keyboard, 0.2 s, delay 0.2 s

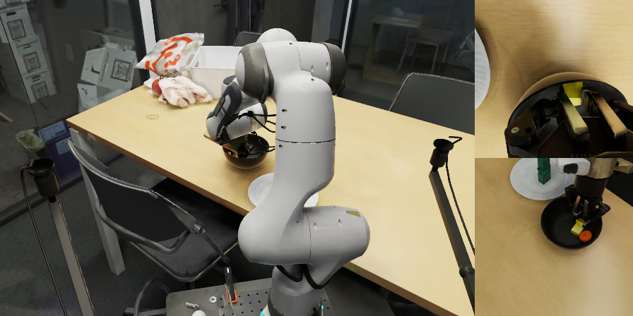R -5 806 1156, 2 97 24, -80 -13 58, 31. Camera 842, 0 57 82, 100 1 0

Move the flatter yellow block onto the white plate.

> d3 r27 s5 k1 q1 x31
